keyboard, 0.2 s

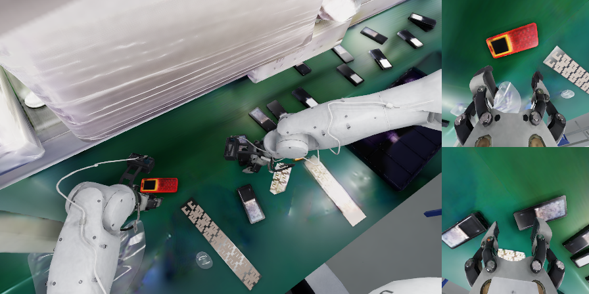R 98 723 281, -39 92 7, 14 -2 99, 71. L -219 685 143, 7 96 27, 97 0 -25, 73. Camera 768, 1 91 42, 100 -1 0

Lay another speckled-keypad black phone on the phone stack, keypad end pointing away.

R> a1 w9 e8 L> x1
